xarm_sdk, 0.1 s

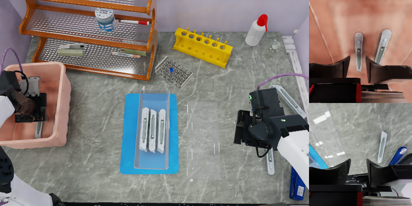R 240 -273 83, 32 -5 -95, -16 -99 0, 53. L 331 455 21, 34 11 -94, 7 -99 -9, 53. Camera 14 -5 845, 42 3 -91, 2 -100 -3
right.set_servo_cartesian([240.3, -273.1, 83.3, 180.0, -18.9, -9.3])
right.set_gripper_position(518)
left.set_servo_cartesian([331.3, 455.4, 21.3, -174.4, -19.9, 2.3])
left.set_gripper_position(517)

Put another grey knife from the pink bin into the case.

right.set_servo_cartesian([229.8, -343.1, 72.0, 180.0, -19.5, -4.8])
right.set_gripper_position(525)
left.set_gripper_position(523)
